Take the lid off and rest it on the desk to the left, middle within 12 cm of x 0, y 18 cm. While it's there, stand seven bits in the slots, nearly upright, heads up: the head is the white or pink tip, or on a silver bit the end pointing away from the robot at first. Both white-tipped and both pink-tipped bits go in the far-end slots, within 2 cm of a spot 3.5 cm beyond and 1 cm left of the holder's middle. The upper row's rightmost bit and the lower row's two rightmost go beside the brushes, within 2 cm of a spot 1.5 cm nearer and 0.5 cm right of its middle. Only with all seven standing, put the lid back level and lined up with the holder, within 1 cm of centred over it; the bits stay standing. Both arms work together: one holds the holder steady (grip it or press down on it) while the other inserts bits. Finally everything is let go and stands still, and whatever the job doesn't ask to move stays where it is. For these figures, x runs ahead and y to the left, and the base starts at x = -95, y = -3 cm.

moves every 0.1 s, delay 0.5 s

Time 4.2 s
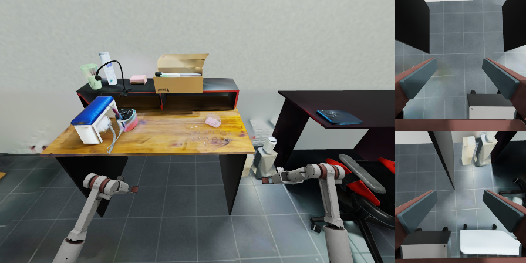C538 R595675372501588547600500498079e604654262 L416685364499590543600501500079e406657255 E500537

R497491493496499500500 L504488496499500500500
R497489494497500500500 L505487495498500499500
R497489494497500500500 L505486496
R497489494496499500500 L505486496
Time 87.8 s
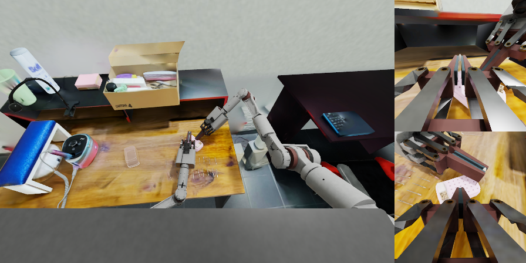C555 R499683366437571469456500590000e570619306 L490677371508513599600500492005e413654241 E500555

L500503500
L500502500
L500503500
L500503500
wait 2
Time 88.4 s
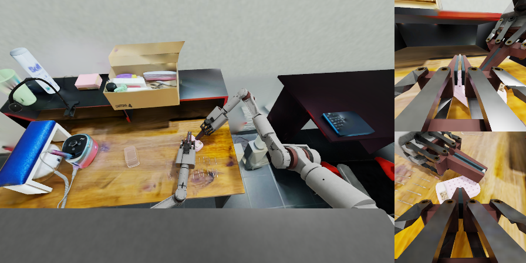C555 R499683366437571469456500590000e570619306 L490678371508513599600500492005e413654242 E500555

hold
hold
L500501500
L500502500
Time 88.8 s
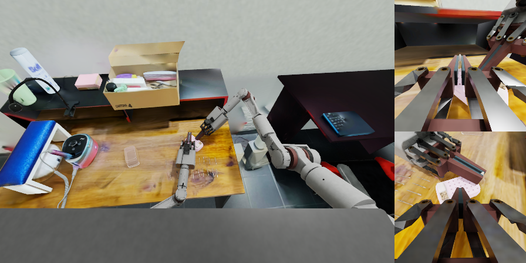C555 R499683366437571469456500590000e570619306 L490679371508513599600500492005e413654242 E500555

hold
hold
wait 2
L500496496500500500506
L500491492499500500506
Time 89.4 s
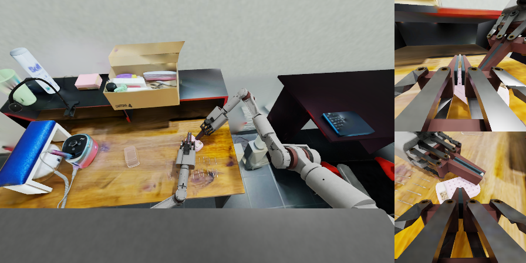C555 R499683366437571469456500590000e570619306 L490680371508513599600500492005e413654242 E500555

L499490490498500500505
L499491490498500500500
L499491490498500500500
L500494493
L500496493491500501500
L500496492484500502500
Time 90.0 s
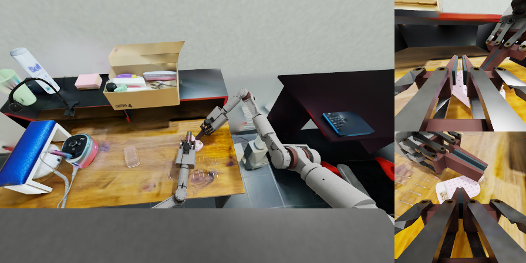C555 R499683366437571469456500590000e570619306 L489676370507514599600500493009e413654240 E500555

L500497490483499501500
L501498489483500501500
L502499490483500501500e517497503
L503501490483500501500e513498514
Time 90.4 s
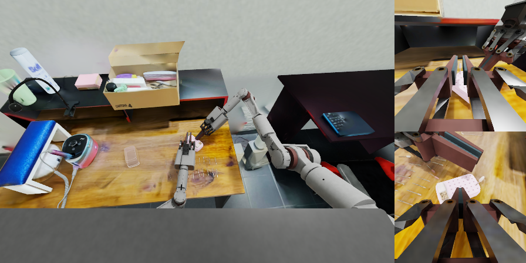C555 R499683366437571469456500590000e570619306 L489674367507518598600501493010e414654235 E500555

L503498491484501502500
L503501490484500501500
L502501491484500501500e513496526
L503501491483501501500e509496535
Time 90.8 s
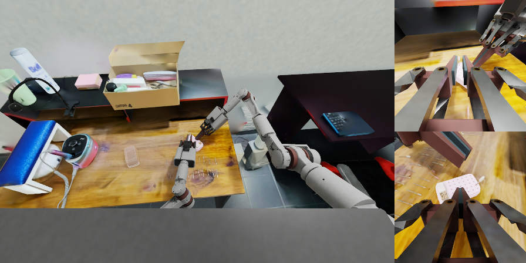C555 R499683366437571469456500590000e570619306 L489674361505547588600502493010e425652228 E500555

L502499494484501502500
L502500493484501502500
L503500492484501501500e511491536
L503501492484500501500e503492541
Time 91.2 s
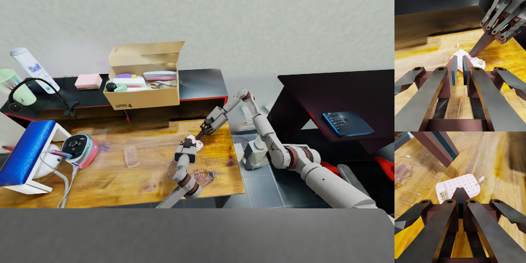C555 R499683366437571469456500590000e570619306 L490676356505566575600503491010e432651233 E500555

L501502493484501502500
L502501493484501501500
L502502493484501501500e499487542
L500503494484501502500e495487542
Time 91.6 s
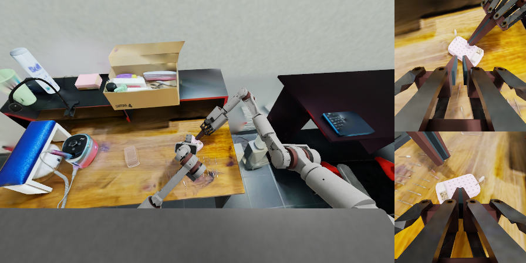C555 R499683366437571469456500590000e570619306 L491677351505585553599502488010e439647247 E500555

L498501499491500502500
L500501499492500501500
L501505495489501501500e495489526
L501504497490501501500e492489528
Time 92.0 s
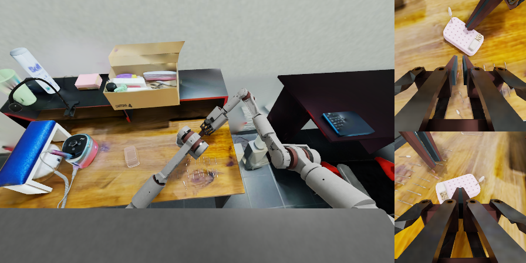C555 R499683366437571469456500590000e570619306 L492678347503595532599501486010e442643260 E500555

L498503501494500501500
L499503501
L500505499498500500500e486498513
L500505499e481497518
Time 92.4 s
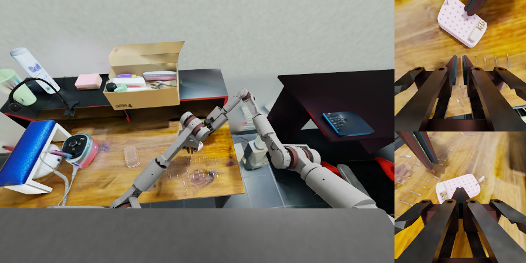C555 R499683366437571469456500590000e570619306 L493680344502599512599500485010e441639273 E500555

L498504501
L499503501499500501500
L500504500498500500500e487495515
L500504500498500500500e482495518
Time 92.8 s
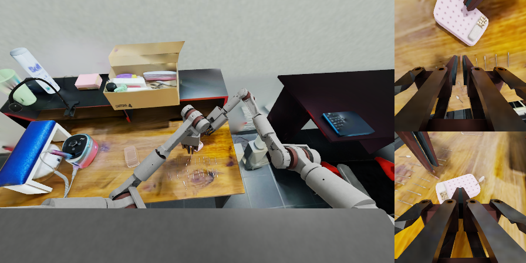C555 R499683366437571469456500590000e570619306 L493682343501600505599499485010e439636280 E500555

L496504502
L499503500499501500500
L500504499e491496510
L500504499498500500500e489494513
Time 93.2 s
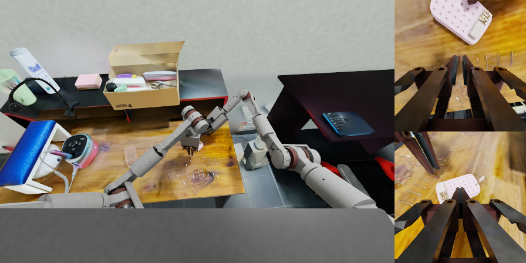C555 R499683366437571469456500590000e570619306 L493684343501600503599499485010e434636284 E500555

L497503501
L499502501
hold
hold
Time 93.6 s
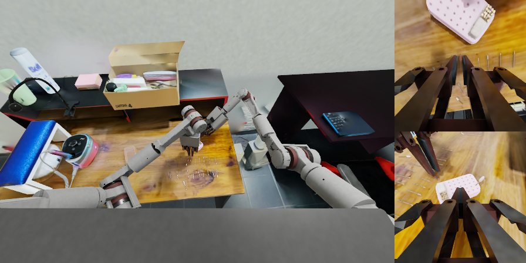C555 R499683366437571469456500590000e570619306 L493686343501600502599499484010e430634288 E500555

hold
L500501500500500501506
L500503501500500500506
L501504501
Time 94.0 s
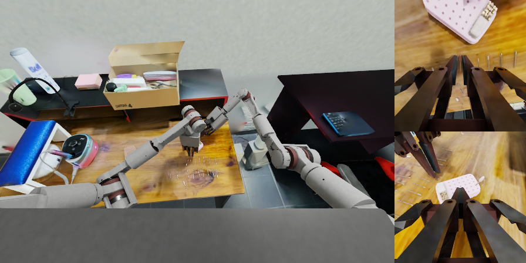C555 R499683366437571469456500590000e570619306 L492687344501600501599499484010e428633291 E500555

L501504501e493496507
L500504500e492495509
L498504502
L499504500
L499504500
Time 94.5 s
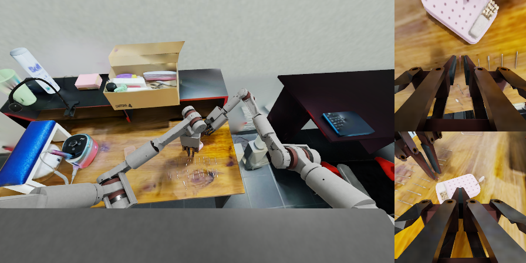C555 R499683366437571469456500590000e570619306 L492688344501600501599499484015e427633291 E500555

L500505500
L500505500
L500502500
Le498497504
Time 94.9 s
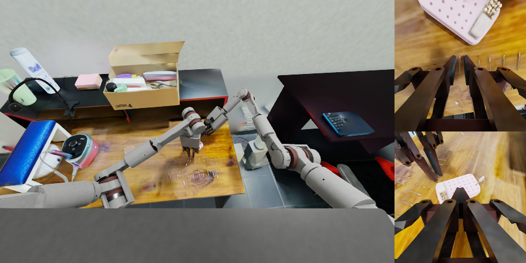C555 R499683366437571469456500590000e570619306 L492689344501600501599499484015e425633292 E500555

Le498497504
hold
hold
hold
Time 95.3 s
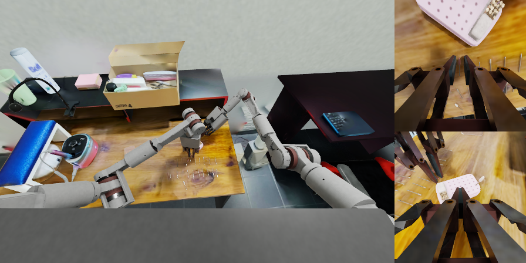C555 R499683366437571469456500590000e570619306 L492690344501600501599499484015e425633293 E500555

L500501500
L500502500
hold
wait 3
L500500501500500500495
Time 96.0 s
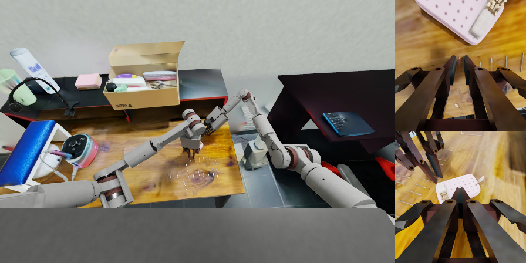C555 R499683366437571469456500590000e570619306 L492691344501600500599499484015e425633293 E500555

L500500500500500500495
L500500500500500500493
L500500500500500500495
L499500501
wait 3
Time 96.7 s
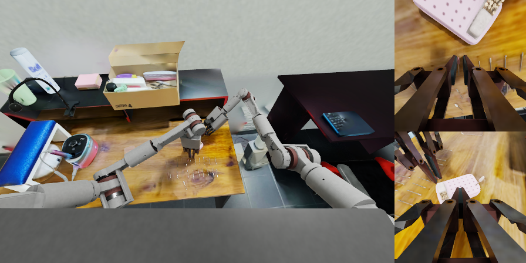C555 R499683366437571469456500590000e570619306 L493691344501600501599499483010e425632293 E500555

L500495500
L500490500
L500487500
L501486500
L501491500
L501497500
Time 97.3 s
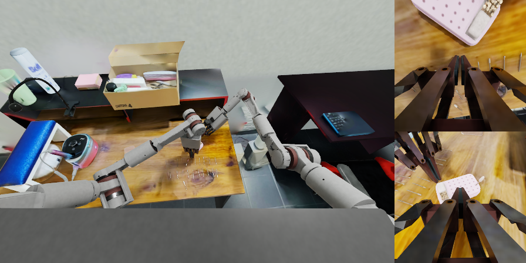C555 R499683366437571469456500590000e570619306 L492691344500600500599500484004e425632293 E500555

hold
hold
L501496501504499500500
L500493501509499500500
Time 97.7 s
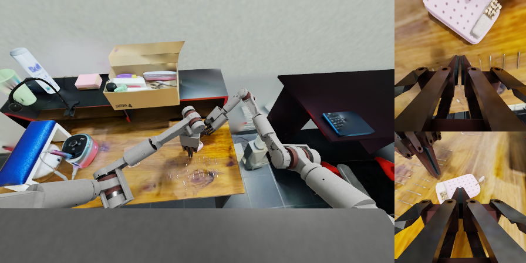C555 R499683366437571469456500590000e570619306 L492687344500600501599500484004e425632294 E500555

L500493500510500499500
L500493499510500499500
L500493499510500499500
L500493499509500499500
L499493501510499500500e500512482
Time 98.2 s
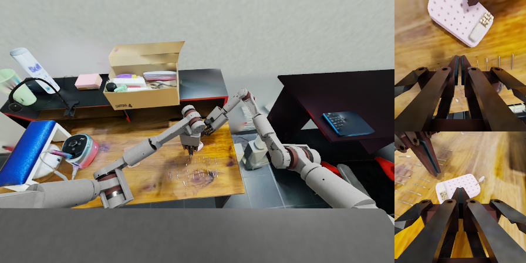C555 R499683366437571469456499590000e570619306 L492684345500600508599501485004e424633293 E500555

L499492502510499499500e502513478
L500494500509500498500
L498495503509500499500
L497495504510500500500e499511480
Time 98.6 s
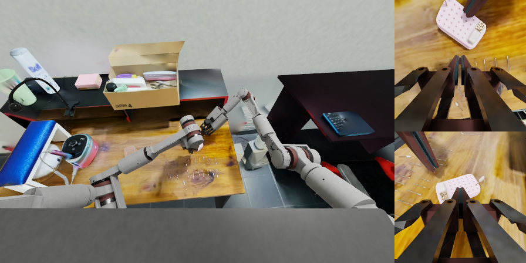C555 R499683366437571469456499590000e570619306 L492681345502598521599502486004e421636290 E500555

L498495505510500499500e502513475
L499497502508499498500
L497495504509499499500
L497496505510500500500e499511475
